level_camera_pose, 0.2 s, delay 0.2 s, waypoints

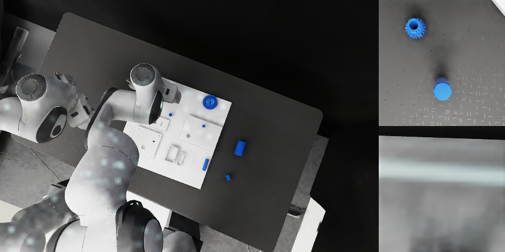R -133 885 171, 0 100 -1, 95 0 -32, 14. L -377 793 114, 0 100 -1, 50 -1 -87, 37. Camera 910, 0 100 5, 100 0 0
R467721293500600499595500468014 L406698279500600499550499413037

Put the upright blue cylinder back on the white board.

R467720292500600499595500468049 L411711281500600500549500413040
